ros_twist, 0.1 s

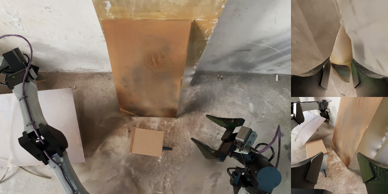R 286 -140 252, 55 82 16, 83 -56 -1, 87. L 547 583 85, 35 66 -66, 93 -30 20, 48. Camera 152 4 921, 34 5 -94, 2 -100 -5

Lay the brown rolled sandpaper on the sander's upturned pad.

right_twist: {linear: {x: 0.000, y: 0.000, z: 0.000}, angular: {x: 0.00, y: 0.00, z: 0.00}}
right_gripper: {position: 0.087}
left_twist: {linear: {x: -0.021, y: -0.084, z: 0.150}, angular: {x: 0.04, y: -0.03, z: -0.18}}
left_gripper: {position: 0.044}
